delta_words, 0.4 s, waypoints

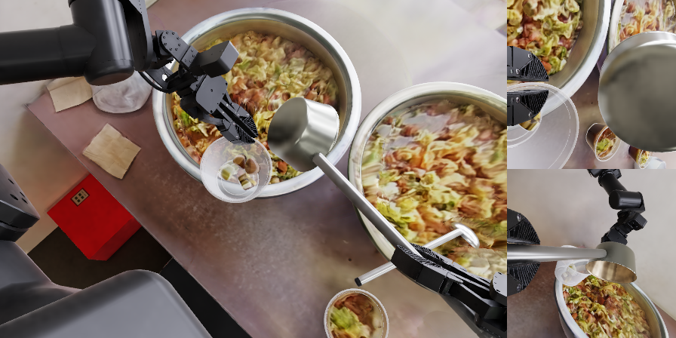R 222 542 27, -76 40 51, 59 76 29, 20. L -10 692 272, 64 67 -39, -36 -19 -91, 9. Camera 962, 0 96 28, 100 0 0

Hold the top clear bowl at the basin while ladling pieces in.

R left 80 down 78 away 61 tipnear 1 cw 15 tipleft 9 close 20 L left 88 down 23 near 88 tipaway 1 ccw 10 close 9
